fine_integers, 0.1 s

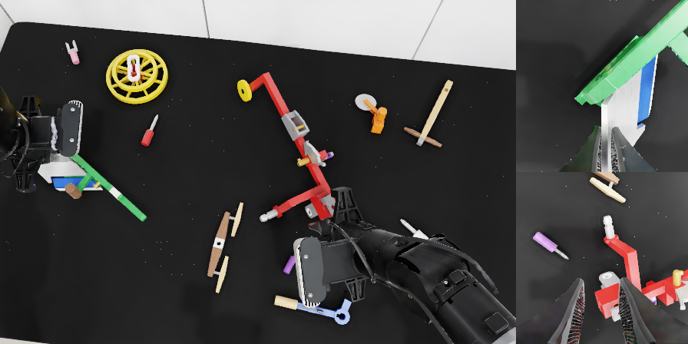R 272 -79 138, 35 41 -84, 86 22 46, 23. L 382 361 76, 15 3 -99, -98 -13 -16, 5. Camera 103 -8 800, 36 3 -93, 9 -100 0
27214,-7879,13838,17279,24221,8695,2288,38205,36083,7618,-22679,19855,-1479,537

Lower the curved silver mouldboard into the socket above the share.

27211,-7872,13841,17281,24221,8700,2288,38249,36084,6938,-22596,19956,-1488,0
